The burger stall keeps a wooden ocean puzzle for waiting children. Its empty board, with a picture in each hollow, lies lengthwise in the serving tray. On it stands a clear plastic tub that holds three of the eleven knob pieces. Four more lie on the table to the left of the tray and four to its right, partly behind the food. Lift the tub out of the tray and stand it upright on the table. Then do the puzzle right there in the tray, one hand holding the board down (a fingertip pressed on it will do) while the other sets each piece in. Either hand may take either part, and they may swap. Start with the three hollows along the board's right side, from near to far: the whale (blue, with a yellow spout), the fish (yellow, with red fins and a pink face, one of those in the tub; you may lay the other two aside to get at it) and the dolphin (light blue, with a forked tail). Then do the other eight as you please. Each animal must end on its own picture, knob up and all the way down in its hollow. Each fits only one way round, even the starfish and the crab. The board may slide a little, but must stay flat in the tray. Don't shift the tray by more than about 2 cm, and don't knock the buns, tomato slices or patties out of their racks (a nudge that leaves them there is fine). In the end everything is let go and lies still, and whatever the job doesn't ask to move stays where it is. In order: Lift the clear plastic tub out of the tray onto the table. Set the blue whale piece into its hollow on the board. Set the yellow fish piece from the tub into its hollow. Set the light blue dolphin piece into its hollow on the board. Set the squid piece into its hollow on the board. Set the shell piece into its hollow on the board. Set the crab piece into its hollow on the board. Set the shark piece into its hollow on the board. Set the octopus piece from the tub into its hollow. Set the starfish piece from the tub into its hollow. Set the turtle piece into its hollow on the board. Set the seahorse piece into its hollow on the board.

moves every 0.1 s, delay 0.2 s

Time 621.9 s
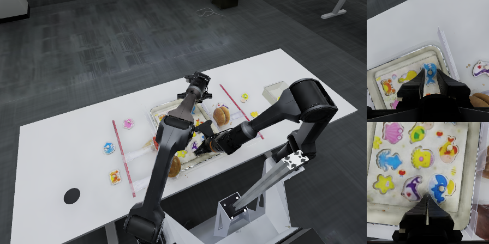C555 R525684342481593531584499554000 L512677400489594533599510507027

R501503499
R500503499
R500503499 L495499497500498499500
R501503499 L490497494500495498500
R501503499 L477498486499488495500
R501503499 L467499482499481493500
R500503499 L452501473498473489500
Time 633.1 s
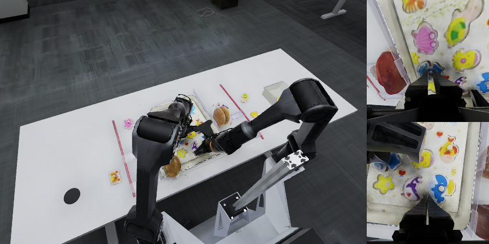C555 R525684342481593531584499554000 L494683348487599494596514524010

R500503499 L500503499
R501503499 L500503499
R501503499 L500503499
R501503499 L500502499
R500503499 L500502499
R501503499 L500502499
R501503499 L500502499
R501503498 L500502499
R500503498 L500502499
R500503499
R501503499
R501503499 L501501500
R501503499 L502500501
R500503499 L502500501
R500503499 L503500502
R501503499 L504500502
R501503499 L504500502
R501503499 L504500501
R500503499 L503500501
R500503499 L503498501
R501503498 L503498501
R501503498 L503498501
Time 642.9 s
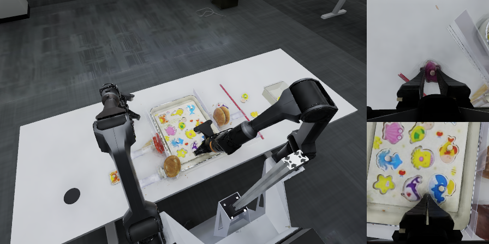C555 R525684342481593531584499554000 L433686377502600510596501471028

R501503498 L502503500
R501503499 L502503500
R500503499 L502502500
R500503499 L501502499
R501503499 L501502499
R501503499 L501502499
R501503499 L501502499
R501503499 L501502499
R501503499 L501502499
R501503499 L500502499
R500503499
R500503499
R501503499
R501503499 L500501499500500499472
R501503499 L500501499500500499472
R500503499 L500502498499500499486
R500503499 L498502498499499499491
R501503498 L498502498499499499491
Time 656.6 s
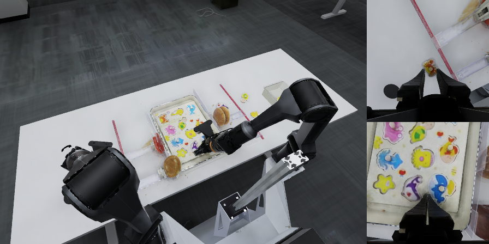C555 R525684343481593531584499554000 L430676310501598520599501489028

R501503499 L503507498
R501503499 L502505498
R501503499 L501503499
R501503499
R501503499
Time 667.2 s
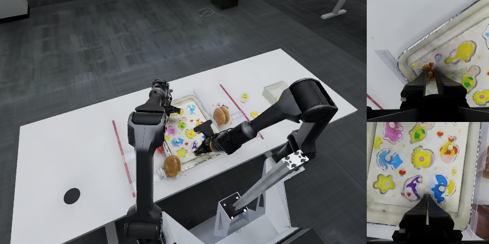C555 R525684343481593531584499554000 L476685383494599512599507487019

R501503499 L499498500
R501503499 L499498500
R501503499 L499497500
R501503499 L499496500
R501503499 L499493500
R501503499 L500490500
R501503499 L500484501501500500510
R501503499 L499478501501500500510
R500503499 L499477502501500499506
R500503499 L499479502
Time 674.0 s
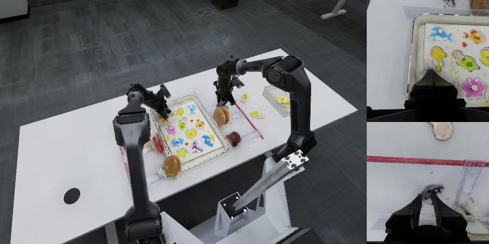C555 R551684407499600500546500411025 L484685393550583524544499410000

R503509499 L501504501
R503509499 L501504501
R503509499 L501504501
R502507500 L500504500
R501505500 L500504500
R501503500 L500504500
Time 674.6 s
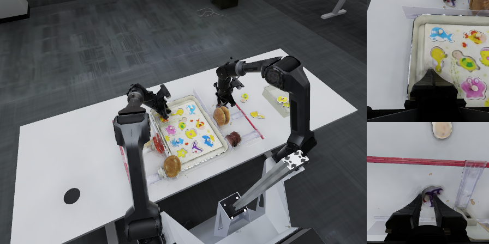C555 R552686406500600499546499411025 L484685393550583524544499410000

R501503500 L500503500
R501503499 L500503500
R501503499 L500503499
R501502499 L500503499
R500502499 L500503499
R501502499 L500503499
R501502499 L500503499
R500502499 L500502499
R500502499 L500502499
L500502499
R500502499 L500502499
L500502499
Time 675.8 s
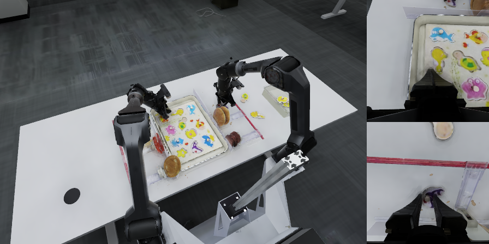C555 R552686407500600500546500411025 L484685394550583525544500410000

L500502499
L500502499
R500501499500500499474 L500502499
R501501499500500499474 L500502499
R501502497499500499487 L500502499
R501502497498500499490 L500502499
R501502497498500499490 L500502499
R501502497498500499490 L500502499
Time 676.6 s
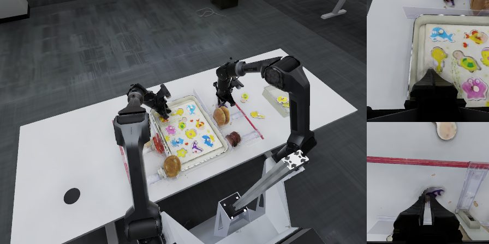C555 R551686408500600501547501412010 L484685394550583525544500410000

R501494497 L500502499
R501487497 L500502499
R501469497 L500502499
R501451497 L500502499
R499427499503500502490 L500502499
R495408501507499506490
R488406489511488509490 L500502499
R481412476512477509490 L500502499
R472437458508462505490 L500502499
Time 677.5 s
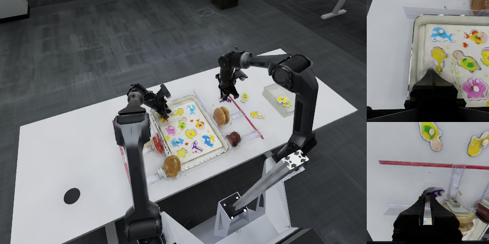C555 R552666407500600504548503412010 L484685394550583525544500410000

R467460444504453500490 L500503499
R466479437500447497490 L500503499
R466487435499445496490 L500503499
R466490436498445496490 L500503499
R466491436498445497490 L500503499
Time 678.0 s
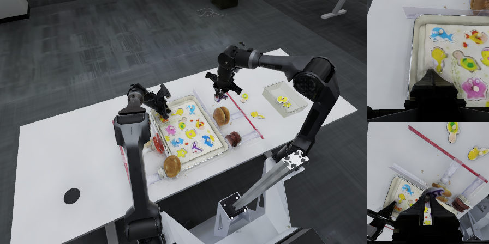C555 R540653390496600507587507451010 L484685394550583525544500410000

R465493436497445498490 L500503499
R466494436496445499490 L500503499
R466497436496445499490 L500503499
R466501436495445498490 L500503499
R467510440494448497490 L500503499
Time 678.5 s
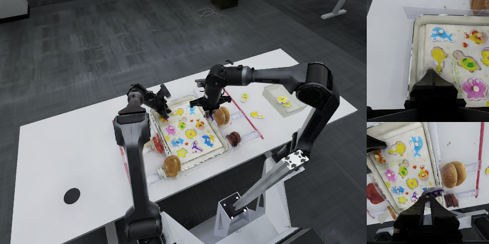C555 R526656364499600501597500526010 L484685394550583525544500410000

R467516443493450497490 L500503499
R476528460494465497490 L500503499
R484538475496479498490 L500503499
R490536488497492500490 L500503499
R492532494498497503490 L500503499
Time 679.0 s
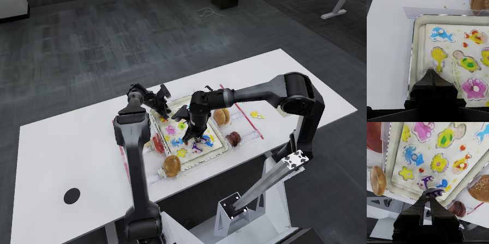C555 R516671341512599495558497581010 L484685394550583525544500410000

R493520496499499504490 L500503499
R492511496499499505490 L500503499
R492500496499500505490 L500503499
R492493496499500504490 L500503499
R492491497499500504490 L500503499
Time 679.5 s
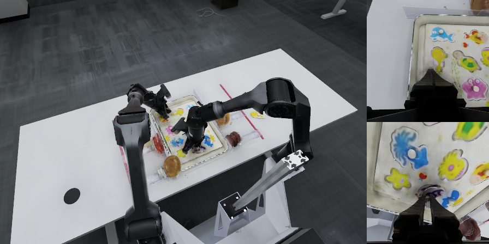C555 R516684341514599495556497582010 L484685394550583525544500410000

R492491497499500504490 L500503499
R492491496499500504490 L500503499
R492491496499500504490 L500503499
R493492497499500504490 L500503499
R494492498499500503490 L500503499
R496492499 L500503499
R497493500 L500503499
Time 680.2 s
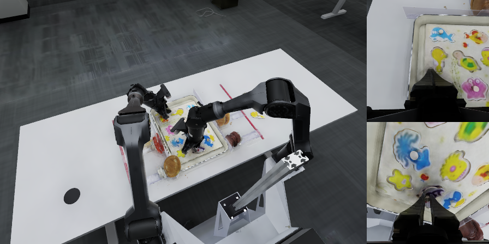C555 R515684340512599494557498582010 L484685394550583525544500410000

R498495501 L500504499
R500497500 L500503499
L500503499
L500503499
L500503499
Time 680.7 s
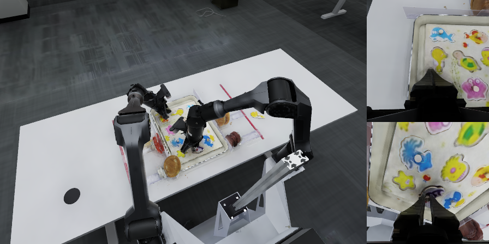C555 R514682340509599494557500582010 L484685394550583525544500410000

L500503499
R501504499 L500503499
R502507498 L500503499
R502509499 L500503499
R503510499 L500503499
R503509500 L500503499
R503508500 L500503499
R503508499 L500503499
R503508499 L500503499
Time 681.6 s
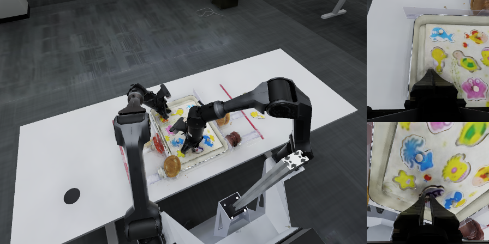C555 R514682340509599494556500583010 L484685394550583525544500410000

R503508499 L500503499
R502507500 L500504499
R502505500 L500504499
R501502500 L500503499
R501502500 L500503499
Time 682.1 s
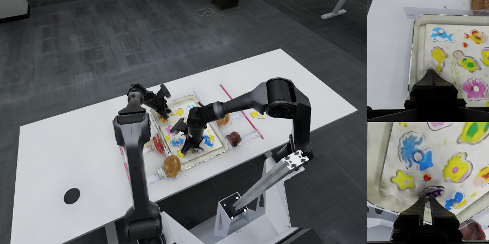C555 R514684340510599494556500583010 L484685394550583525544500410000

R501502500 L500503499
R501502500 L500503499
R501502500 L500503499
R501502500 L500503499
L500503499
L500503499
L500503499
L500503499
R499501501 L500503499
R497500501 L500503499
R497500501 L500503499
R496500501 L500504499
R495500502 L500503499
R495500501 L500503499
R495499501 L500503499
R496498501 L500503499
R497498501 L500503499
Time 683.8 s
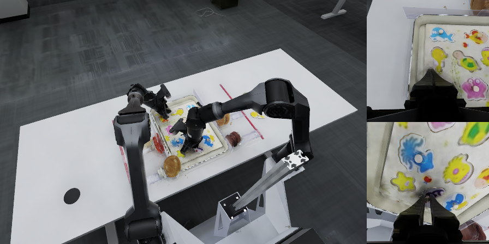C555 R514684340510599494556500583010 L484685394550583525544500410000

R497498501 L500503499
R497498501 L500503499
R498498501 L500503499
R498498501500501501514 L500503499
R498498501500501501507 L500503499
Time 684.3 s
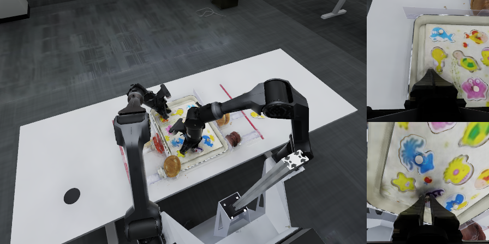C555 R513684340510599494556499583010 L484685394550583525544500410000

R498498501 L500503499
R499498500 L500503499
R499498501 L500503499
R499498501 L500503499
L500503499
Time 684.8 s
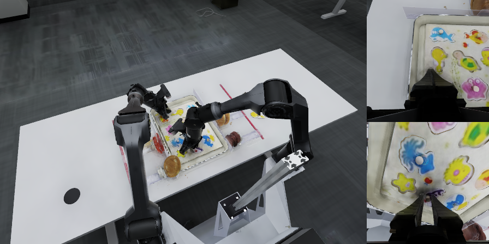C555 R513684340510599493557500582017 L484685394550583525544500410000

R499497501 L500503499
R499496501 L500503499
R500493501 L500503499
R500490501 L500503499
R500484501500500501511 L500503499
R499478501500500501511 L500503499
R500476500500500501506 L500503499
R501478500 L500503499
R502484500 L500504499
R502489500 L500503499
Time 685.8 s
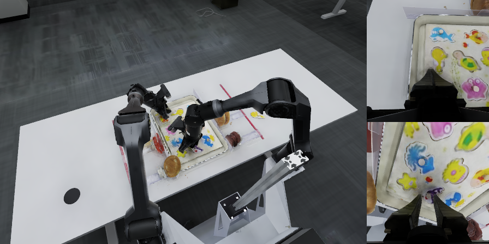C555 R512680340509599494557500582027 L484685394550583525544500410000

R502491500 L500503499
R502492500 L500503499
R501493500 L500503499
R501496501 L500503499
L500503499
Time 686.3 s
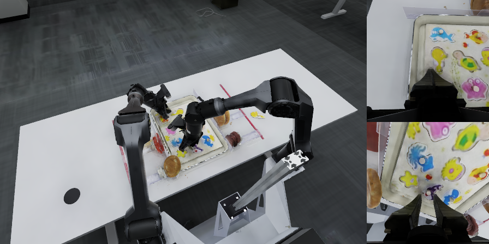C555 R512677340509599494556500583027 L484685394550583525544500410000

L500503499
L500503499
L500503499
L500503499
L500503499
L500503499
R501493501 L500503499
R503485502 L500503499
R515475509500500499500 L500503499
R525468516500499498500 L500503499
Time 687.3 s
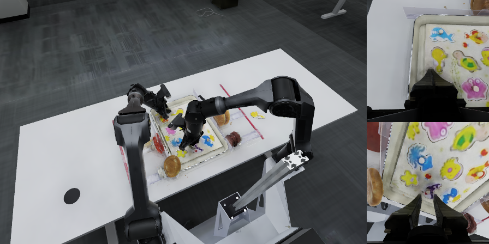C555 R513675341509599493557500582027 L484685394550583525544500410000

R545471527499499497500 L500503499
R561478535499498495500 L500503499
R572487541499498495500 L500503499
R575493543499497495500 L500503499
R575498544500496495500 L500503499
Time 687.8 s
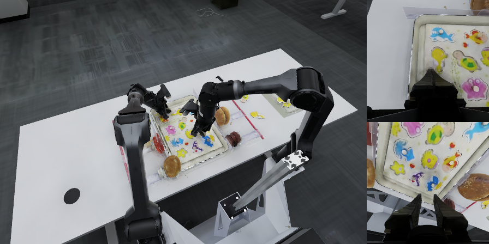C555 R527663350510599492558501581027 L484685394550583525544500410000

R576501545500496494500 L500503499
R576504545500496494500 L500503499
R576506545500496494500 L500503499
R576508544500495495500 L500503499
R575509544500495495500 L500503499
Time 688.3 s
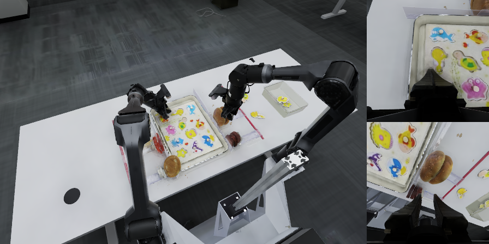C555 R557661369515599491558499582027 L484685394550583525544500410000

R574511545500495495500 L500503499
R574512546500495495500 L500503499
R573515546500495495500 L500503499
R573516547499495495500 L500503499
R572517548500495496500 L500503499
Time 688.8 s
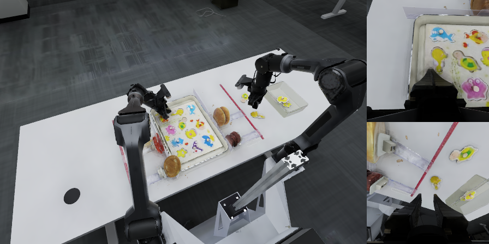C555 R588664386520597489557497582027 L484685394550583525544500410000

R572517549500495496500 L500503499
R568518546500495496500 L500503499
R564518543500495496500 L500503499
R554518535500496496500 L500503499
R545517529500496497500 L500503499
